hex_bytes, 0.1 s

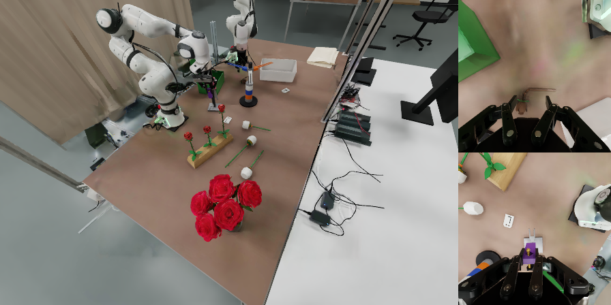R -167 676 1038, 2 100 8, -99 1 14, 29. L 75 784 1517, 0 100 0, 68 0 73, 70. Camera 882, -4 80 60, 100 5 0

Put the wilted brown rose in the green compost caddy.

800800800800800800FFF7D47E77E17F9800804343
